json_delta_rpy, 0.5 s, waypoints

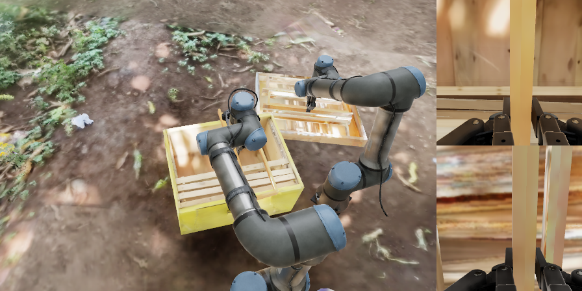R 376 -652 74, 1 4 -100, -62 79 2, 23. L 377 -47 268, 7 0 -100, -54 -84 -4, 23. Camera -124 580 1349, 42 -44 -79, -73 -69 0

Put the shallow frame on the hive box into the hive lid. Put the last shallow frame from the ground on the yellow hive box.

{"right": {"position": {"x": 1.4, "y": 0.6, "z": 3.0}, "grip": 0.42}, "left": {"position": {"x": 0.4, "y": -0.3, "z": 3.8}, "rotation": {"roll": 0.2, "pitch": 0.5, "yaw": 0.0}, "grip": 0.41}}
